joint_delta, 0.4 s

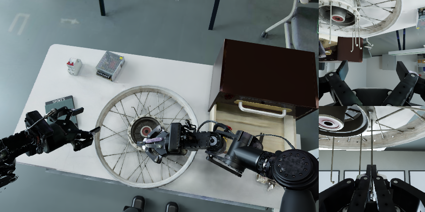R joints 75 -7 -28 67 -101 -19 25, 307 88 164, -6 86 -50, -100 -7 0, 3. L joints -48 82 4 -118 103 14 -2, 344 257 245, 68 -51 -53, 59 81 -1, 87. Camera 155 -5 950, 36 7 -93, 18 -98 0

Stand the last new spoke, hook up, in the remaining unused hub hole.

R480501520489479508505497 L500500500500500500500501
